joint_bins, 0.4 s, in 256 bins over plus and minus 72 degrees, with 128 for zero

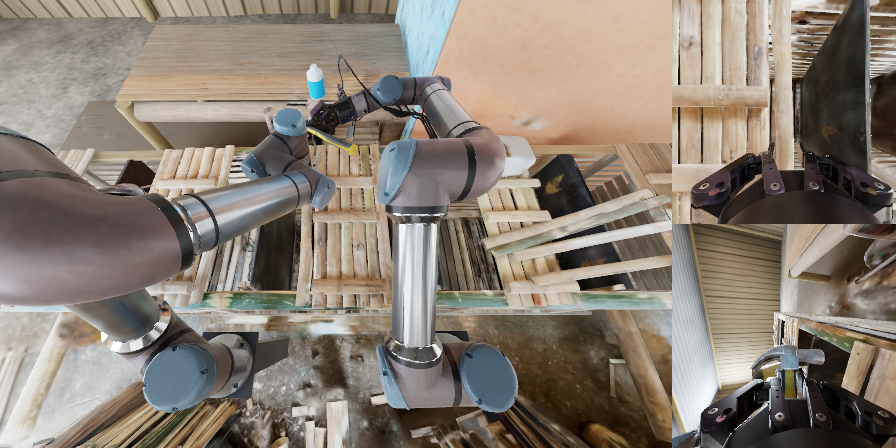R joints 91 -33 50 -64 -20 138, 729 93 144, -27 93 -25, 2 -25 -97, 28. L joints 56 -68 108 -129 -90 -33, 535 104 37, -1 0 -100, 1 100 0, 40. Camera 82 -8 760, 41 0 -91, 0 -100 -1

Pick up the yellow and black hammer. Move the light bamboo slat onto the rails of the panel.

148 130 110 96 90 152 1 129 98 134 147 132 129 116
